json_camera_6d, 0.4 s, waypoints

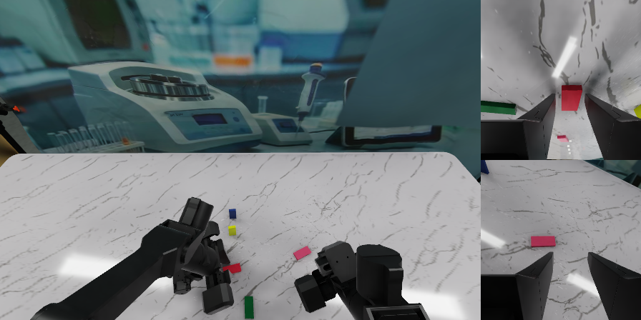R 198 221 526, -3 -9 100, 92 -39 -1, 36. L -30 266 582, 47 52 71, -24 -70 67, 31. Camera 619, -1 -69 -72
{"right": {"position": [0.198, 0.221, 0.526], "rotation": [-0.393, -0.914, -0.097, 0.919, -0.394, -0.005], "gripper": 0.036}, "left": {"position": [-0.030, 0.266, 0.582], "rotation": [-0.848, 0.489, 0.202, -0.244, -0.701, 0.670], "gripper": 0.031}}

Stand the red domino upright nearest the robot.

{"right": {"position": [0.198, 0.221, 0.526], "rotation": [-0.393, -0.914, -0.096, 0.919, -0.395, -0.004], "gripper": 0.038}, "left": {"position": [-0.030, 0.266, 0.582], "rotation": [-0.850, 0.488, 0.200, -0.245, -0.701, 0.670], "gripper": 0.014}}
